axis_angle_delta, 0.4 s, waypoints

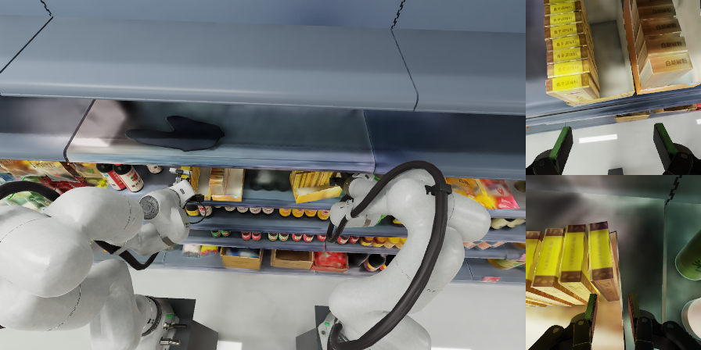R 619 -375 77, 69 17 -71, 20 -98 -4, 34. L 449 271 157, 59 -6 -81, -10 -99 0, 86. Camera -85 -46 1133, 55 2 -83, 5 -100 1

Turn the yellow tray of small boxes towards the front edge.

right position: -2.5 -0.7 -0.2; rotation: 0.19 0.33 -0.93 21.1; gripper: 8.6
left rotation: -0.48 0.67 -0.56 0.1
